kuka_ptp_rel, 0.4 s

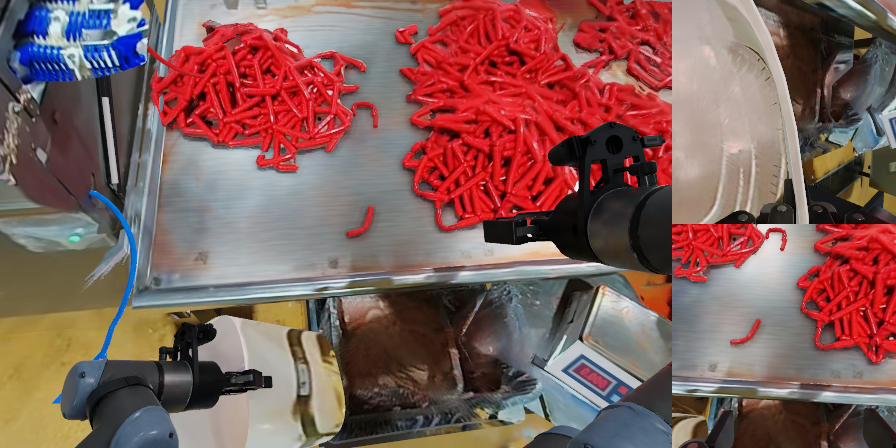R joints -72 -53 -112 -77 81 16, 377 -291 416, 49 -1 -87, 0 -100 0, 88. L joints -50 -72 -149 -84 57 52, 268 88 69, -2 -73 -69, -3 -69 73, 5. Camera 176 31 879, 44 -15 -88, -17 -98 8

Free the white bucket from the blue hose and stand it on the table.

L: PTP_REL {A1 -1.90, A2 3.01, A3 0.00, A4 -1.36, A5 -0.68, A6 -2.69}
L: GRIP(0.2)
